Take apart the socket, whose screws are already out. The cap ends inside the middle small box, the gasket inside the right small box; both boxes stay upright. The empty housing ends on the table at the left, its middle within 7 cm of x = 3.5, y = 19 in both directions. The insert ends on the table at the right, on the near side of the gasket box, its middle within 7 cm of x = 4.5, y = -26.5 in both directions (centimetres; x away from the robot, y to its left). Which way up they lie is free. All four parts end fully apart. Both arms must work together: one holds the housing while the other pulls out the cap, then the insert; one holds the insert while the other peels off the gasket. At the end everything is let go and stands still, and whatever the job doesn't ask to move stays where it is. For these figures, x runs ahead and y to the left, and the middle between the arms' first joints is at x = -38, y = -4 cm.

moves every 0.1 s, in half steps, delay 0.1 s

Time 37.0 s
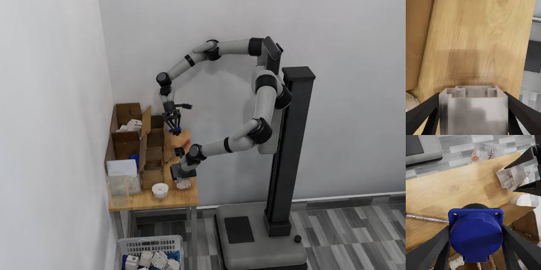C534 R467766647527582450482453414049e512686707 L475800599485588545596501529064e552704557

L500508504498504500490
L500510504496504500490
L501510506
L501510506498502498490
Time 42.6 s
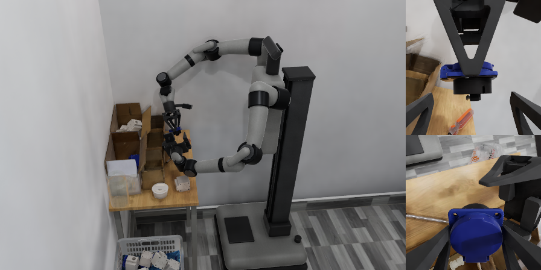C534 R467766647527582450482453414049e512686707 L468769644497484599595468497081e548740568

L496500498
hold
hold
hold
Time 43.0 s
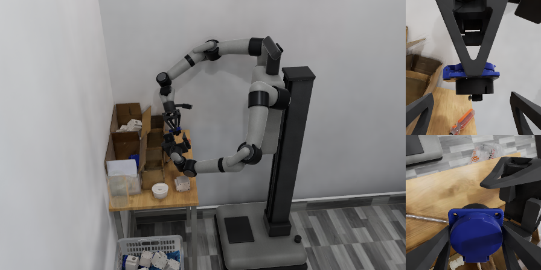C534 R467766647527582450482453414049e512686707 L468769643497483599595468498081e548740568

hold
L500500504500498500485
L499498508500500500485
L499498510498500500491
L499496512
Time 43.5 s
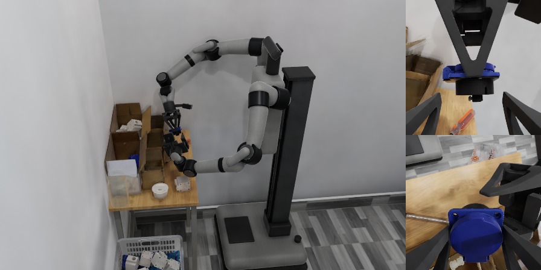C534 R467766647527582450482453414049e512686707 L468769644497483599595469498065e548740568

L497496512
L500494514
L500494516
L500494516498500498500
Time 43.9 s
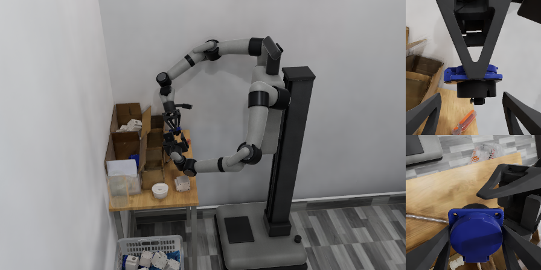C534 R467766647527582450482453414049e512686707 L467769645496484599595469499065e548740568

L498494516
L500492516496500500500
L500494514
L501496510
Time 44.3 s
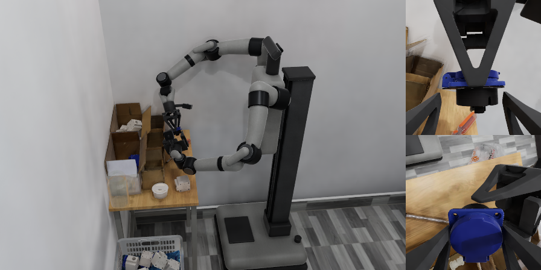C534 R467766647527582450482453414049e512686707 L467768647496485599595468499065e547740568

hold
hold
hold
hold
hold
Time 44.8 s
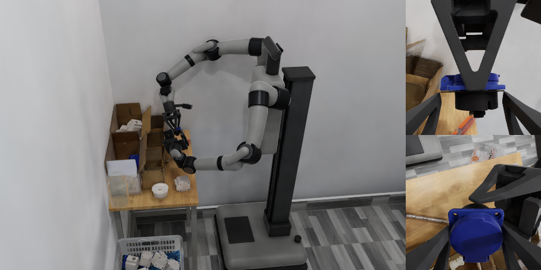C534 R467766647527582450482453414049e512686707 L467768647496485599595468499065e547739568

hold
hold
hold
hold
L498498500
L498498498
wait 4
L498500498500500500495
L498500500500500500495
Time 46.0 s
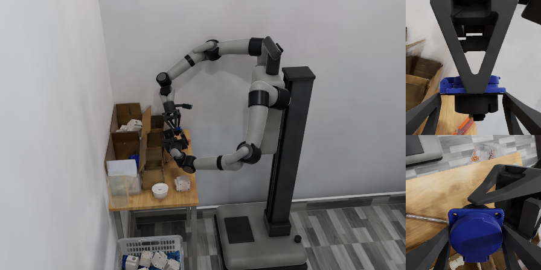C534 R467766647527582450482453414049e512686707 L467768648496486599595468499064e547739568

L500500500500500500494
L500500500500500500494
L498500498500500500494
L500500500500500500494
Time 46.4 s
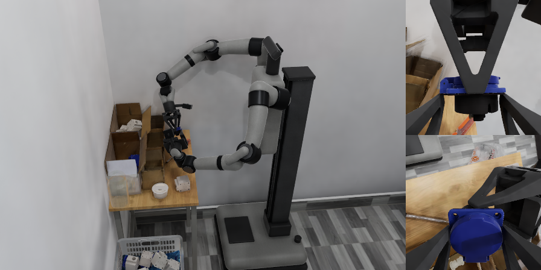C534 R467766647527582450482453414049e512686707 L467768648496486599595468499058e547739568

L500500500500500500495
L500500500500500500495
L500500500500500500507
hold
hold
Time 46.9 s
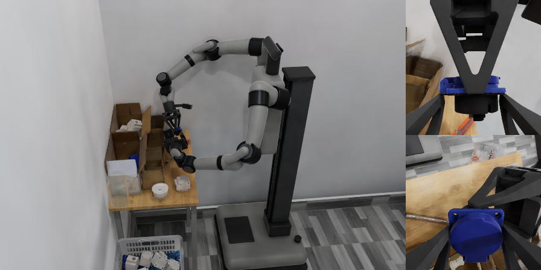C534 R467766647527582450482453414049e512686707 L467768648496486599595468499058e547739568

hold
L500504496
L503508494
L505516490
L508522487
L510528483
L510536479
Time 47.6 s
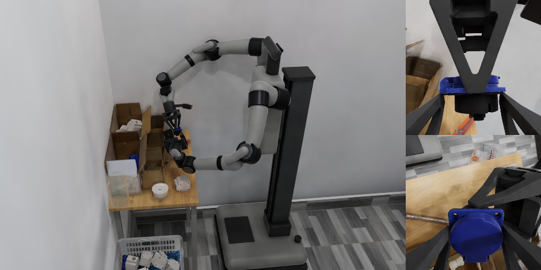C534 R468766647527582450483453414049e512686707 L467768647497485599595469498057e547740568

L510536483
R497508512504500502490 L509526489500498496507
R496514522510498503490 L507514495502498496500
R495516528511498505490 L507514495503500494500
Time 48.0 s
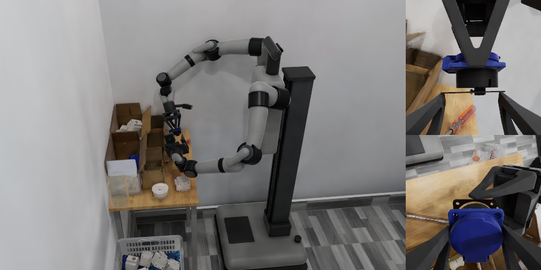C534 R467767648527583451483454413049e512685707 L468773645496486599594467499056e548741569

R495516530513498506490 L507516493503500494500
R495516530513498506490 L507518493501498494500
R495516526513496506490 L509518495501498492500
R495518528513496506490 L506514499503498488500
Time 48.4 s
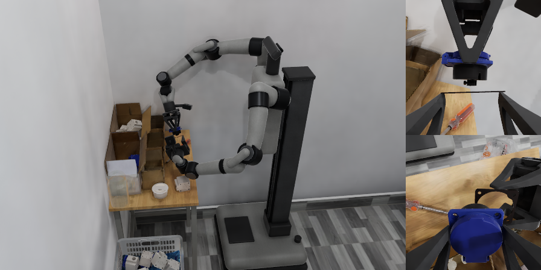C534 R467770653525587458486461409049e513685707 L469774644496485599594465499056e548741569

R495518528513496506490 L506510503504498486500
R495518528513498506490 L505508507502498486500
R493518527513498506490 L505508507502498486500
R493518527513496506490 L505504509504498486500
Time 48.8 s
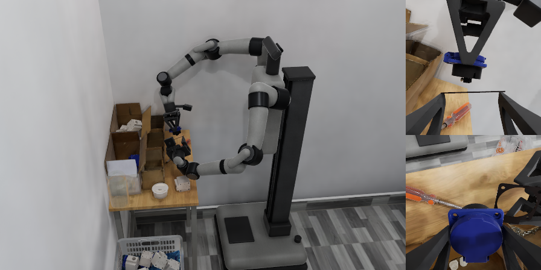C534 R466773659523591466489468406049e513685707 L469776645493484598591458499056e549742568

R495518528513496506490 L505504509504498486500
R493518527513498508490 L505504509502498486500
R493516527513496508490 L505504507502496486500
R495514524513496506490 L505504509502498486500
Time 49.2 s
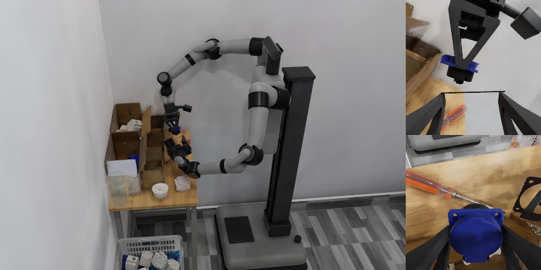C534 R465777665520595476493477403049e513684708 L470776646490483598586449500056e549741568

R497516526513496506490 L503504508504498486500
R495518526513496506490 L503504508504498486500
R495516524513496506490 L503500510504498486500
R495516524513498506490 L505502511502498486500
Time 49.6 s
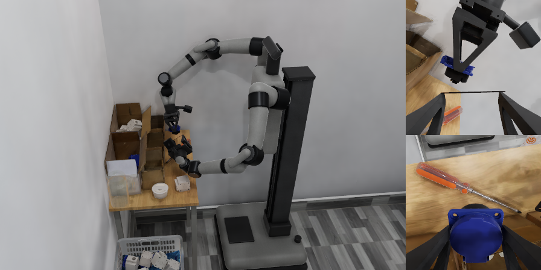C534 R464779670518597483495484401049e513684708 L470776648488482597581442499056e550741568

R497518526513496506490 L505504509502498486500
R498516522511494505490 L505504509501498488500
R495518524513496506490 L505504509504498486500
R496518522513496506490 L505502509504498486500
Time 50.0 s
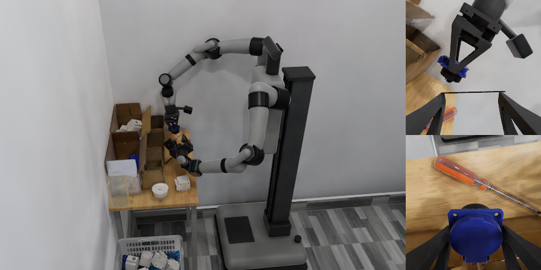C534 R463782676515599492498493400049e513684708 L471777649485481597576435499056e550741568

R498518522513494506490 L505504509502498486500
R498518520511494505490 L505504509502498486500
R498518520511496505490 L505504509501498488500
R496520520511496505490 L505504509501498488500
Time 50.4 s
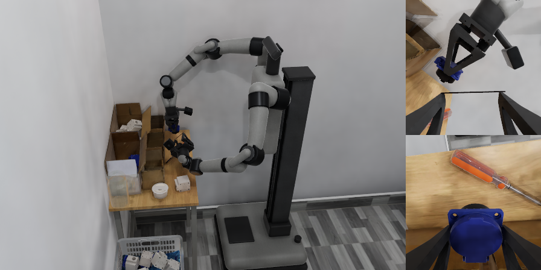C534 R462786681512599501500501400049e513684707 L471777651482481596570429499056e550741568

R498520522513496506490 L505504509504498486500
R498522522513496506490 L505504509504498486500
R500522522512494503490 L505504509502498486500
R498518514508496503490 L505502509501498490500
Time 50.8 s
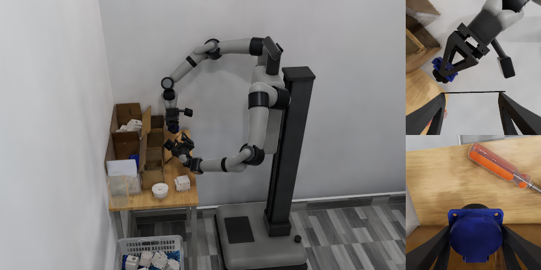C534 R461788686508599509502509400049e513685707 L471777652479481596564423498056e550741568

R501522508506498503490 L503504506501498490500
R501530510506498501490 L503504506501498488500
R503534512508496501490 L507504509502498484500
R503534510506498501490 L507504511504498486500
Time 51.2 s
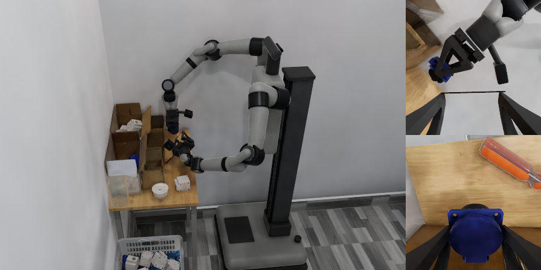C534 R461793689506599514504514401049e513686707 L471777654476481595557418498056e550741567

R501530512506498503490 L505504509504498486500
R499528510506498503490 L505506509502498486500
R499520506 L507504509501500492500
R500518500 L505504507503500492500
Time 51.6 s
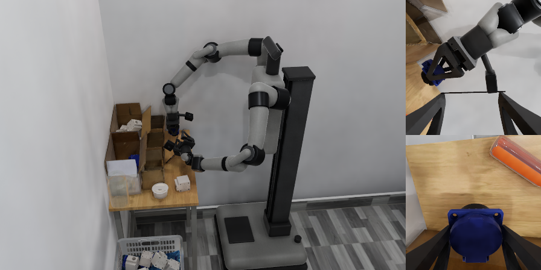C534 R461797691505598517504517402049e512689707 L471777655474482595552414497056e550741567

R500520502 L505504507503500490500
R500524500 L505506507501498490500
R502524498 L505506507501498490500
R500520496 L507504509503500490500
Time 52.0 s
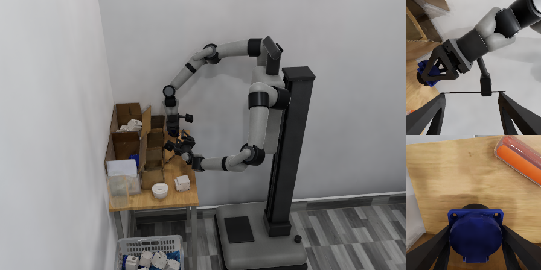C534 R461799692505598518504518402049e512691706 L472777656473482594547412497056e551741567

R500518496 L505506507501500492500
R498516498 L505506509501498492500
R498516496 L505504507501498492500
R500516496 L507502509503500492500
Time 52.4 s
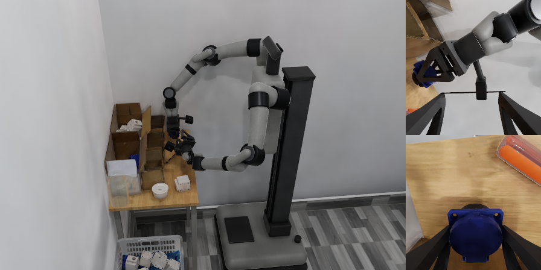C534 R461802693505598519504518402049e511693706 L472777657471482594543410496056e551741568

R500516496 L505504507501500494500
R500516496 L505506507501500494500
R500514496 L505504507501500494500
R501508494 L505504509503498490500
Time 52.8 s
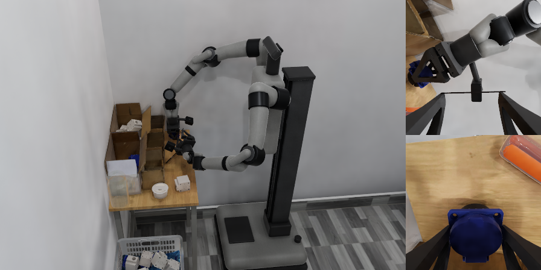C534 R461804693505598519504519402049e511694706 L472778657470483594540409496056e551741568

R499506494 L507504511504498486500
R498504496 L509506513504500484500
R498504496 L509506513504500484500
R501504494 L507504513504498484500
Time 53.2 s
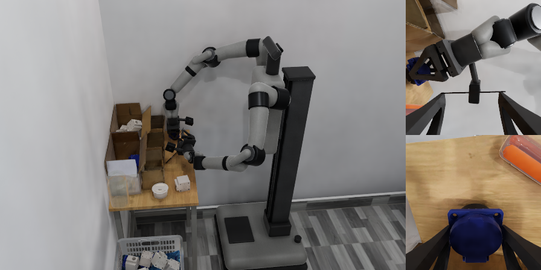C534 R461804693505598519505518402049e511694706 L472778658468484593533406495056e551741568

R500504496 L506502515503498488500
R500502496 L507502511501500492500
L505502507
L505500507
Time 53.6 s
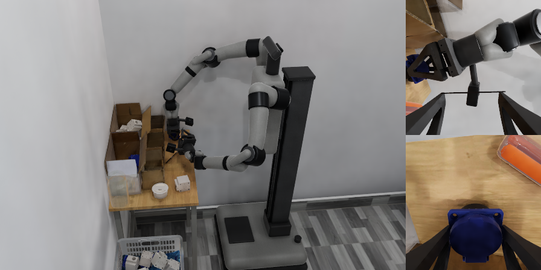C534 R461805693505598518505518402049e511695706 L473778659466485593527404494056e551742568

L506500505
L504502504
L502502502
hold
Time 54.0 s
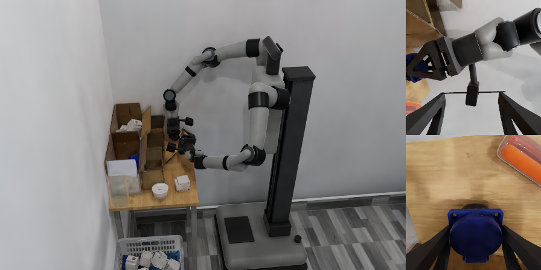C534 R461805692505598518505518402049e511695706 L473778660466485593526404494056e551742568

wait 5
R500500502500500500519
R500500502500500500519
R500500502500500500518
R500500500500500500505
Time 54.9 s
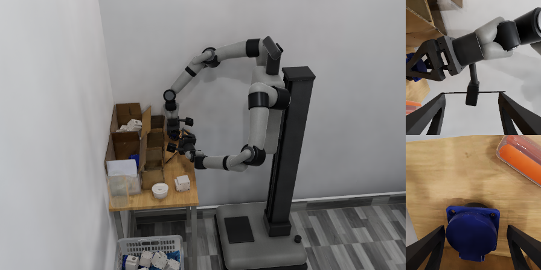C534 R461805692505598518505518402065e511695706 L473779660466485593526404494056e551742568

hold
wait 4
R501456488498502498500
R501412476498504496500
R505392454493514489500
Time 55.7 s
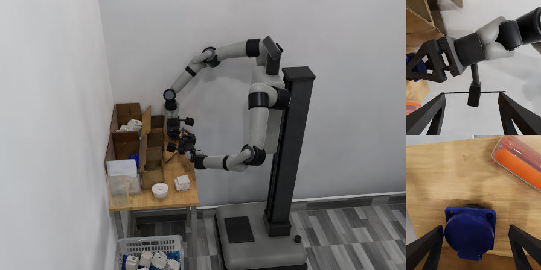C534 R462802690507598518504517402067e511693706 L473778660466485593526404494056e551742568

R506400442488524483500
R521418438487526476500
R523424440488526477500
R521428434487526476500
